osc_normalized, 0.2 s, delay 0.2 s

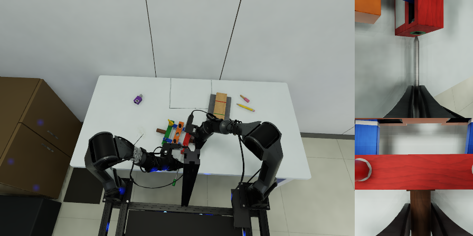R 244 -48 28, 6 24 -97, 97 -25 0, 20. L 118 35 31, 20 -54 -82, -23 -84 49, 5. Camera -179 21 1016, 49 3 -87, 4 -100 -1

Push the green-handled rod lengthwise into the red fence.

[0.000, 0.000, 0.000, 0.000, 0.000, 0.000, 1.00, 0.030, -0.019, 0.002, 0.000, 0.000, 0.000, 0.95]
